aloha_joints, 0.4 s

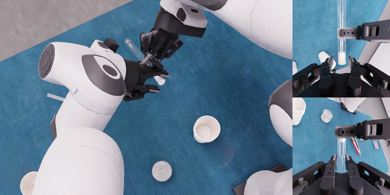R joints 16 13 -14 -122 42 101 119, 451 -80 203, -39 61 -69, 18 79 59, 19. L joints 28 -4 -52 -139 -62 126 -44, 390 -70 227, -17 -67 -73, 36 -73 58, 38. Camera 128 83 1112, 25 -12 -96, -42 -91 0
[0.486, -0.070, -0.915, -2.434, -1.077, 2.195, -0.765, 0.45, 0.280, 0.219, -0.236, -2.129, 0.735, 1.769, 2.072, 0.22]

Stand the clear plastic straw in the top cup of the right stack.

[0.468, -0.228, -0.893, -2.502, -1.140, 2.096, -0.671, 0.45, 0.281, 0.222, -0.235, -2.131, 0.734, 1.776, 2.072, 0.00]
